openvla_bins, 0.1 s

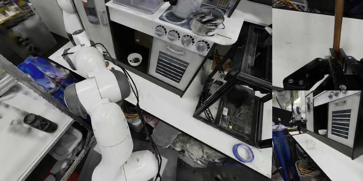R -290 -141 985, 10 55 83, -91 -29 30, 11. Camera 857, 0 -51 -86

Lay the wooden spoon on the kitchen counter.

135 123 116 128 125 119 0
